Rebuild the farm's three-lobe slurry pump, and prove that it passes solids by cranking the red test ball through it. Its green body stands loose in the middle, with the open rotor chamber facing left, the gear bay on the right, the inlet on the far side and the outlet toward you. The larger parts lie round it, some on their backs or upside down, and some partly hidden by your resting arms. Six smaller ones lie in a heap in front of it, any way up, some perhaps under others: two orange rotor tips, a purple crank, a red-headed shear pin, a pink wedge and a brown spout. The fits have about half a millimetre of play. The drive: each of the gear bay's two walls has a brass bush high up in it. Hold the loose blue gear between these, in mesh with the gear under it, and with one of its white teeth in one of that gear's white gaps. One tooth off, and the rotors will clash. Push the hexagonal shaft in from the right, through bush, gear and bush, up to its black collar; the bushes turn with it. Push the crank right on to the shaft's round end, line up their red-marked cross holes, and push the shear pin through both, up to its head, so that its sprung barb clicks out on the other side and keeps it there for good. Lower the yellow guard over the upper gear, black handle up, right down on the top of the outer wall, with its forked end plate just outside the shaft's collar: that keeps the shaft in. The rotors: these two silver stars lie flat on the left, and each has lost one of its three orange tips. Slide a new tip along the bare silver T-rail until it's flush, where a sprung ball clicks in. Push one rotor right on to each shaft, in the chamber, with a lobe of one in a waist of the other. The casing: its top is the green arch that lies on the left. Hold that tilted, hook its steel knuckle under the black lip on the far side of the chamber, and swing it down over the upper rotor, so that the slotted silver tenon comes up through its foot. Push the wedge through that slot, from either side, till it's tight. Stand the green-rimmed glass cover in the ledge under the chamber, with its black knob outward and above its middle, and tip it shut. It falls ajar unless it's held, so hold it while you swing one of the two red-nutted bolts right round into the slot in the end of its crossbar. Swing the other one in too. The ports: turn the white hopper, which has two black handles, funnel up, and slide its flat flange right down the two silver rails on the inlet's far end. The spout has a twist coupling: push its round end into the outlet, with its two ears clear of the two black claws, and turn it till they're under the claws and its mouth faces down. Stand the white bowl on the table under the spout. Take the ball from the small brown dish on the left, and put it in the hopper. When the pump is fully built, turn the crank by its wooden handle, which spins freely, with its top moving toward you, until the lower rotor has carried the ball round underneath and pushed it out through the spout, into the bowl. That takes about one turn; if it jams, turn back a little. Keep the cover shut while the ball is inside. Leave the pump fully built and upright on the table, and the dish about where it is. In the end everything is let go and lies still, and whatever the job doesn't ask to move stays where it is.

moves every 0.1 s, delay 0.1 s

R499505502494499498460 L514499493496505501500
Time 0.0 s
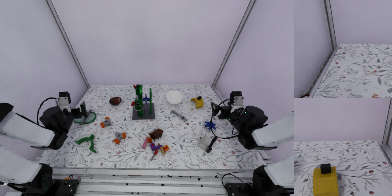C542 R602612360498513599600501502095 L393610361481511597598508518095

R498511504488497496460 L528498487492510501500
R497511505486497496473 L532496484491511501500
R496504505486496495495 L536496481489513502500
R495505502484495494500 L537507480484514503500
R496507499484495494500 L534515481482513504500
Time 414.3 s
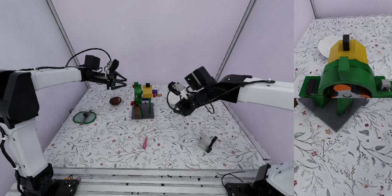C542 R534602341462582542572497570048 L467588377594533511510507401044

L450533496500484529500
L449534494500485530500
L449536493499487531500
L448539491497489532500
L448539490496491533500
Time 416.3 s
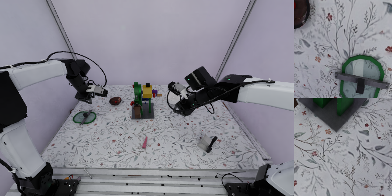C542 R534602341462582542572497570048 L413612368501598517497517402044

L468518491489501518500
L470517490490501516500
L472516491490501515500
L473515491490501515500
L474516491490501514500
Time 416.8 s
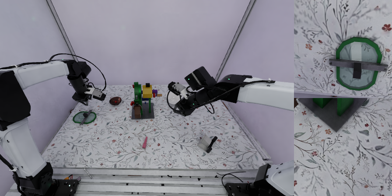C542 R534602341462582542572497570048 L407615367488599512491511401044

L475516490490501514500
L475514490490501514500
L475514490490501513500
L478513491491500511500
L480512492492499510500
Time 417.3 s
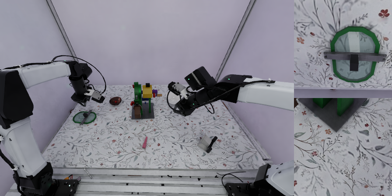C542 R534602341462582542572497570048 L404616367482598509487507401044

L482510492493498509500
L484510492493498508500
L485510493493498507500
L485510493493498507500
L487510493494499506500
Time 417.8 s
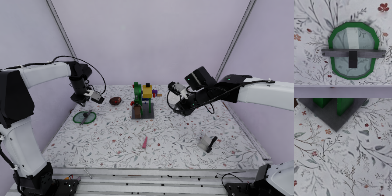C542 R534602341462582542572497570048 L403617367479597508487505401044

L490506494496499505500
L495502496498500503500
L498501497
L500501498
L501501498
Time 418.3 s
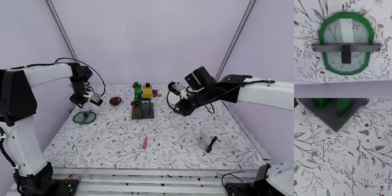C542 R534602341462582542572497570048 L399619365473596504488500401044

L501502499
L501502499
L501501499
L501501499
L501502499
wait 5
L498512501
L495524502
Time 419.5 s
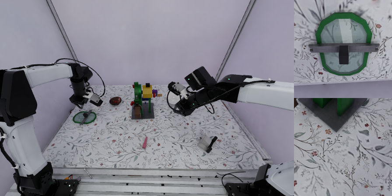C542 R534602341462582542572497570048 L399620364473596502487499401044

L491535503
L490537507
L492528510503500499500
L494525511503500499500
L495521512504500499500
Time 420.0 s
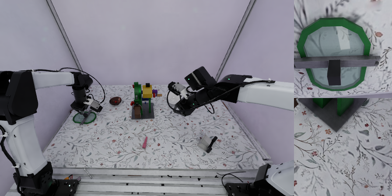C542 R534602341462582542572497570048 L396631363473596500488496401044

L495521510503500499500
L495521507
L496518507
L497515506
L498511506
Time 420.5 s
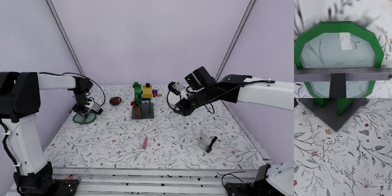C542 R534602341462582542572497570048 L394638364473596501488498401044

L498510505
L498511505
L498512504
L498513503
L498510503
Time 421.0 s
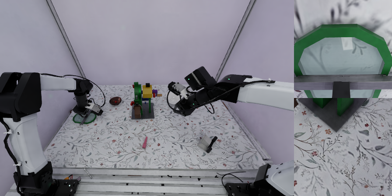C542 R534602341462582542572497570048 L393641365473596502487499401044

L499507503
L500504503
L500503503
L500503502
L500503501
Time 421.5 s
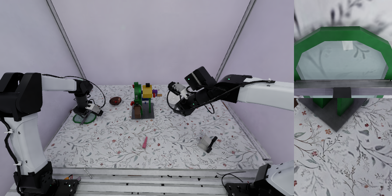C542 R534602341462582542572497570048 L393642365473596502487499401044

L500503501
L500502501
hold
hold
hold
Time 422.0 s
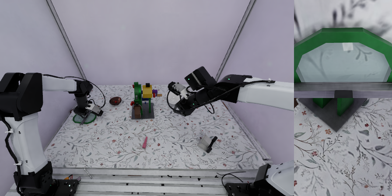C542 R534602341462582542572497570048 L393643365474596502488499401044

hold
hold
L500499500500500500460
L500500500500500500460
L500499500500500500473
L500499500500500500486
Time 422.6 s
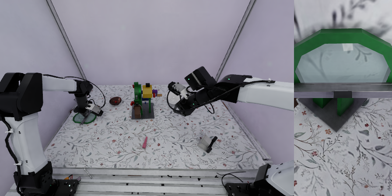C542 R534602341462582542572497570048 L393643365474596502488499401016

L500499500500500500485
L500499500500500500485
L500500500
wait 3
R485502503504502503460 L501489500
R470503506508503506460 L501478500
R459504510511506509467 L501469501
R451507511512507510491 L508464503504498495490
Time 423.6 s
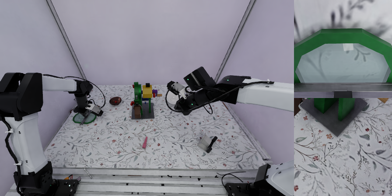C542 R530602341460580545572497569005 L393643365475597501487498401016

R450506515513509511500 L513461507508496492490
R452503518515511512500 L518460509512494489490
R452501519516512513500 L521458512514492487490
R452499518516512514500 L523458514516491485490
R453498518516512514500 L524462514516491484490
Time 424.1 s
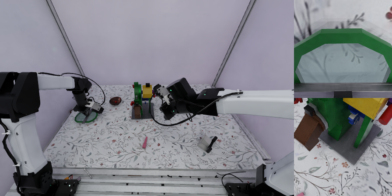C542 R512605343454569557575496566000 L398638365485599502491501400016

R453497518516512514500 L526466513515491483490
R452494519516512515500 L527469512514491482490
R451488519517512516500 L528470512514491481490
R449482520518512518500 L529470514514491480490
R449479519519511519500 L530468515515492480490
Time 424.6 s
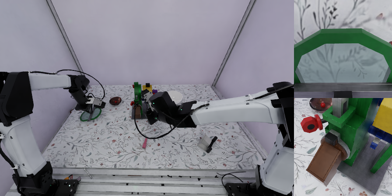C542 R495611346453556569581495559000 L406634365502600508501508400016

R450480518518511519500 L530466517515492479490
R466481514514510515500 L535464519516492476490
R481481511510508512500 L540461520516492472490
R493479507506506509500 L544459521516493469490
R496480507505505508500 L547457521516494466490
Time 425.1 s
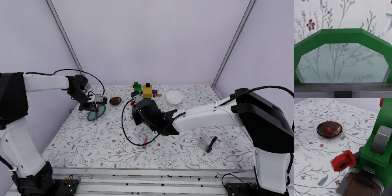C542 R481611350452539579585497553000 L415632367525595517514513402016

R496483505504504506500 L550455522515495465490
R497485504503504506500 L551453522514497464490
R497488503503504505500 L554451522513499462490
R498493501501502503500 L555450521512501462490
R498499499 L557449519511503461490
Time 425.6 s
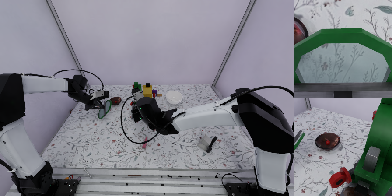C542 R481606352453534582587500550000 L426628370549584524525513404016

R499502498 L558449518510505461490
R499503498 L560450516509508461490
R500504499 L561453514507511461490
R500504499 L560456512505514461490
R500504499 L558455510504516462490
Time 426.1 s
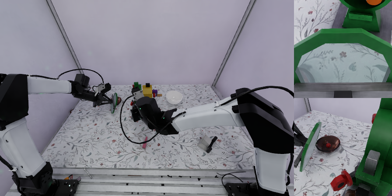C542 R480606351453533582587501549000 L441621375575561526528506404016

R500504499 L556451510504517465490
R500504499 L553445510506517468490
R500503499 L547442510508516471490
R500503499 L540445507510513477490
R500503499 L534451504510511482490
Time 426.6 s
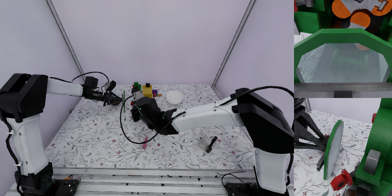C542 R480606351453533582587501549000 L456618378591538515519493402016

R500503499 L527456502510510486490
R500502499 L525459502509509488490
R500502499 L523461502509508489490
L522462502510508490490
L523463502510508490490
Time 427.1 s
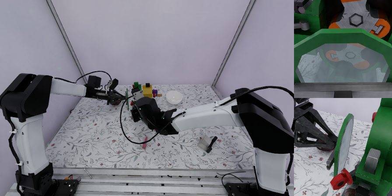C542 R480606351453534582587500549000 L461617378593535513517492402016

L523464502510508491490
L523464503510507491490
L520464503510507491490
L517464503511506491490
L514465504511506492490
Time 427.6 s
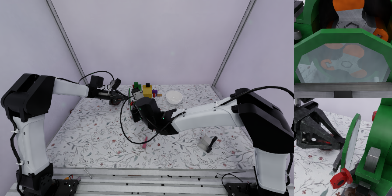C542 R481607351454534582587500549000 L465616378593534512516491402016

L513465504511506492490
L512466503510506492490
L512466503510506492490
L512468502510506492490
L509474499508505494490
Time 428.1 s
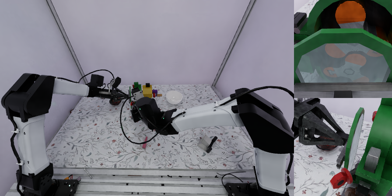C542 R480607351454534582587500549000 L466613379594531512514494401016

L505482498505504496490
L501489498503502498490
L499492500
L499494501
L499496501
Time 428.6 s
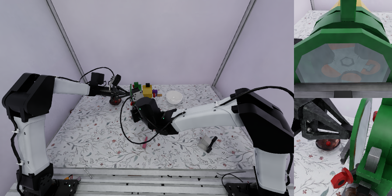C542 R480607351453534582587500550000 L468609379596526509509498400016

L499496501
L499496501
L499496500
L500496500
L499496500
L499497500
hold
L500502500
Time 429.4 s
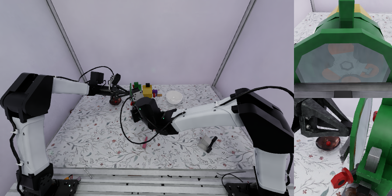C542 R480607351453534582587500550000 L468607378596525509509500400016

L500504501
L500505501
L499504501
L501504501
L503503501
L505502502500500500490
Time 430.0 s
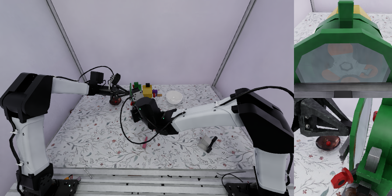C542 R480607351453534582587500550000 L468607378596525509509499400016

L506502502
L507501503500501500490
L508502503
L506502504
L505507502
L504509501
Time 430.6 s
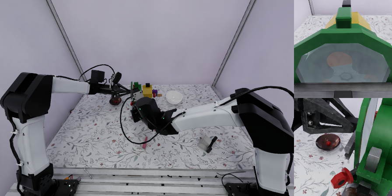C542 R480607351453534582587500550000 L470605379597525508508501400016

L503509500
L503509500
L502509500498500501490
L502509500
L503509501
L503509501
L504509502
L503509502
L503509502
L502509502
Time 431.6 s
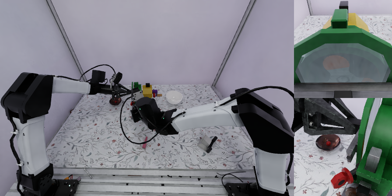C542 R480607351453534582587500550000 L471605378597525507507501400016

L502509502
L502509502
L502509502
L501509502
L500509502
L499508502
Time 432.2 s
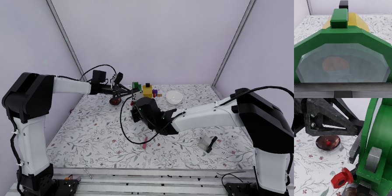C542 R480607351453534582587500550000 L472606378596525507507500400016

L499504501
hold
L499498500
L499498500
L500498500
L500498500
L500498500
L500498500
L500498500
L500498500
L500498500
L500498500501501499490
L501498500501502499490
L500498500
L501498500500503499490
L501499500500504499490
L502499500500504499490
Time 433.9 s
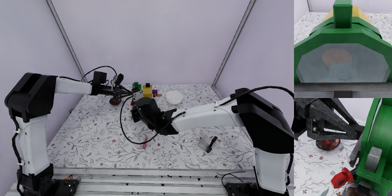C542 R480607351453534581587500550000 L472607378596526506507499400016

L501501500501503499490
L501503500
L500504500
L500505500
L500507500
L500508500500502500490
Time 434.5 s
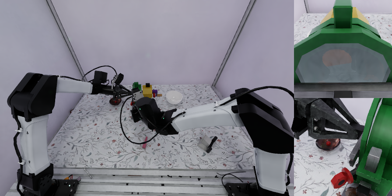C542 R480607351453534581587500550000 L472607378597525504505499400016

L500509500
L500510500
L500510501
L500510501
L500509501
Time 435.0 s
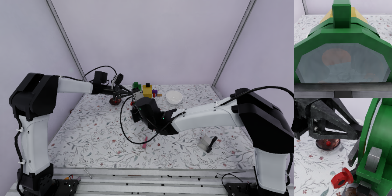C542 R480607351453534581587500550000 L472608378597524503503499400016

L499509501
L499509501
L499509501
L500509501
L499508501
L499506501
L499502501
hold
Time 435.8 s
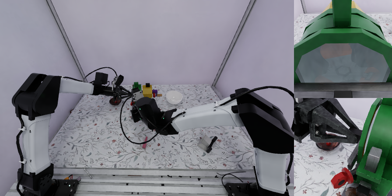C542 R480607351453534581587500550000 L472610378597524502502499400016

hold
R498501504 L500500501
R496503507 L501500501
R494504510 L502500501
R493505512 L503499501
R494506514 L503499501
R495506515 L503499501
R495504514 L503499501
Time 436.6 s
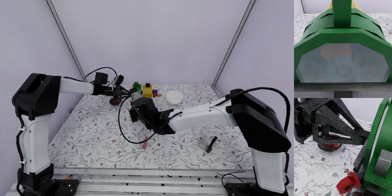C542 R478608352453534581586501550000 L472610378597524502502499400016

R495503513 L503499501
R497502512 L503499501
R498502512 L503499501
R498504511 L503499501
R498505512 L502500501
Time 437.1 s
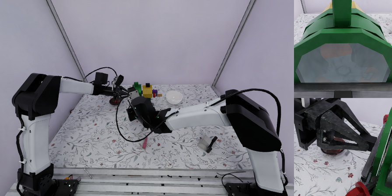C542 R474607354451533581586502551000 L472610378597524502502499400016

R499506512 L503499501
R500506512 L502499501
R500506513 L502499501
R500506514 L502499501
R501507515 L503499501
